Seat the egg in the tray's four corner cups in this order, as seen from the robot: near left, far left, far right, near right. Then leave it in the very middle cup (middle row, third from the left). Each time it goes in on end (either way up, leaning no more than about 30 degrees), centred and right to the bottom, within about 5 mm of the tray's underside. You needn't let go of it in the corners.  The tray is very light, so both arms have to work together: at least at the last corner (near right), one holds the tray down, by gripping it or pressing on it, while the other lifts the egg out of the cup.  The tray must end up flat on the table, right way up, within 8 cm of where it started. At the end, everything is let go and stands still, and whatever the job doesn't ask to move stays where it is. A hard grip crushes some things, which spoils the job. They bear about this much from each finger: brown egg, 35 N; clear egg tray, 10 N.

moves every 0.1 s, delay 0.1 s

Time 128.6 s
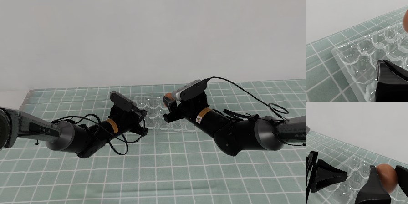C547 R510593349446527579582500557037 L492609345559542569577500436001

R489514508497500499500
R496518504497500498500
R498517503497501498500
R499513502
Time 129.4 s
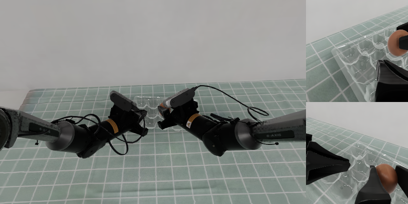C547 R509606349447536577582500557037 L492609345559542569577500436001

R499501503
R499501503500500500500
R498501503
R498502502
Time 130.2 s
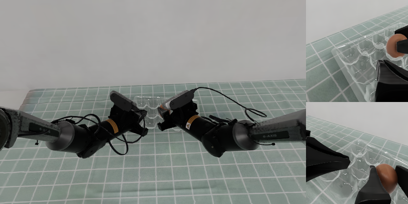C547 R508607349447536577582500557036 L492609345559542569577500436001

R499502501
hold
hold
hold
hold
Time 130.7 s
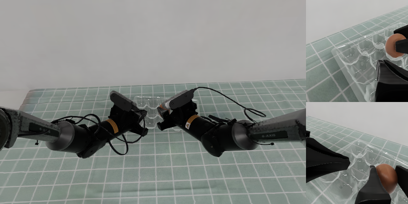C547 R508607350447536577582500557036 L492609345559542569577500436001

R501501500499501499514
R501501500499501499512
R501501500499501500507
R500495501
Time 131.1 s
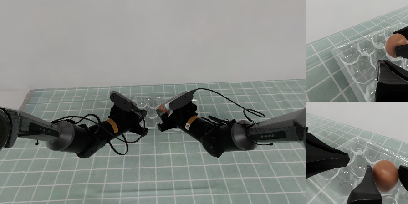C547 R508609349447538576582500557048 L492609345559542569577500436001

R500495501
R500495501
R502483499
R503472496
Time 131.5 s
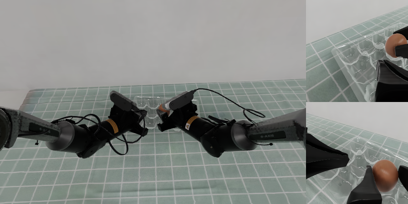C547 R509607349448537576583501556048 L492609345559542569577500436001

R509468486501500500509 L500490501502500500500
R516472477501500500509 L501480503504500499500
R521480470500499499505 L500471501506500499500
R520485470 L500464500507500498500
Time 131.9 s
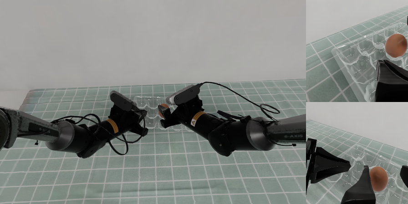C547 R512599344448538577583501556056 L492608345558543569577500436001

R517486474 L500459502509500497500
R512488480 L498459500510500496540
R509490485 L496463496510500496540
R506492489 L496467494509500497540
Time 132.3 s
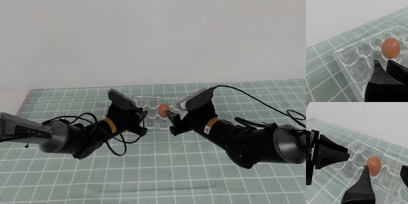C547 R517596337448538576583501556056 L491604342558542569576501435033

R505493491 L496467497510500496522
R504493493 L496466500510500496509
R503494493 L495466502510500496500
R503494494 L495467502510499496500
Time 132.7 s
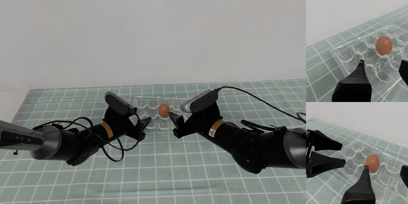C547 R519594335448538576583501556056 L490602338559542569576502435055

R504494494 L495468502510499496500
R503495494 L496469502510499496500
R502495495 L496469505510499495500
R501496497 L497470508509499495500
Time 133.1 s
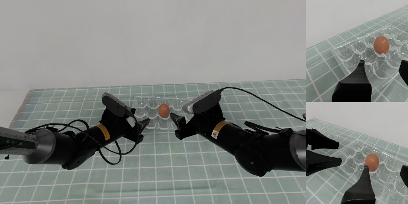C547 R519594333448538576583501556056 L490601336559541569575503434055

R501496498 L497471509509499496500
R501497498 L498472509509499496500
R501497498 L498472509509499496500
R500497499 L498473509509499496500
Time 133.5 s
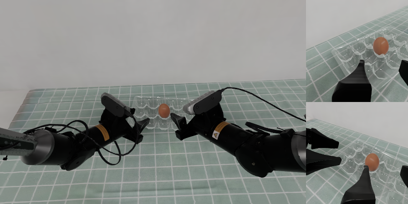C547 R519593333447538576582500557056 L489600336560539570575503434055

R500498500 L499477507507499497500
L499485505505499498500
L499492504
L499496503
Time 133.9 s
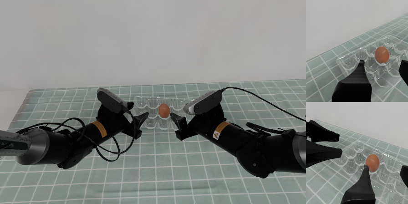C547 R519593333447537576582500557056 L489595338560533573576505435055

L500498502
hold
hold
hold
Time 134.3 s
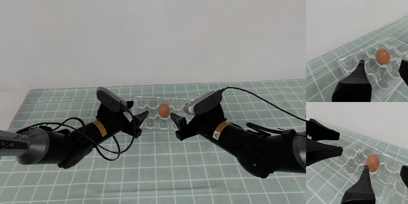C547 R519593333447537576582500557056 L489594338560533573576505435055

hold
hold
hold
hold
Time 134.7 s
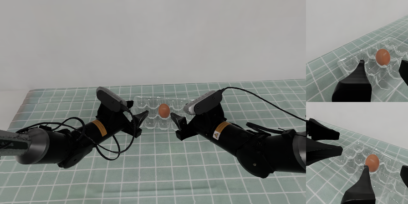C547 R519593333447537576582500557056 L489594338560532573576505436055

hold
hold
hold
hold
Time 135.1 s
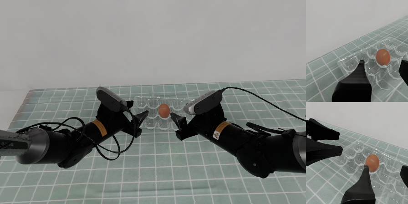C547 R519593333447537576582500557056 L489594338560532573576505436055

hold
hold
hold
hold
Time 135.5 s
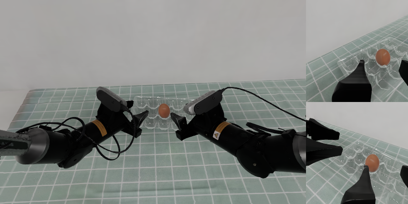C547 R519593333447537576582500557056 L489594338560532573576505436055

done
